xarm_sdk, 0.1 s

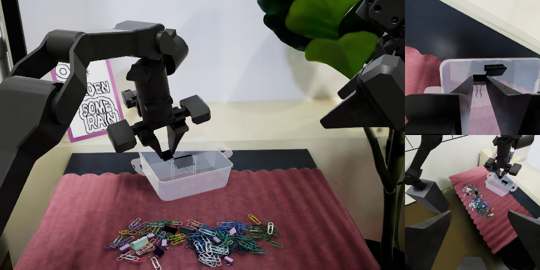R 136 -138 272, 42 61 -67, 82 -57 0, 86. L 463 44 46, 21 -12 -97, 27 -95 18, 16. Camera -287 76 462, 88 -12 -45, -14 -99 0
right.set_servo_cartesian([136.1, -138.5, 271.6, -179.8, -48.1, 55.2])
right.set_gripper_position(847)
left.set_servo_cartesian([463.0, 44.2, 46.0, 169.7, -9.8, 17.7])
left.set_gripper_position(153)

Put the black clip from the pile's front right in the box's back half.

right.set_servo_cartesian([136.0, -138.4, 271.6, -179.8, -48.1, 55.2])
right.set_gripper_position(850)
left.set_servo_cartesian([464.5, 44.4, 25.3, 171.3, -8.4, 17.6])
left.set_gripper_position(0)
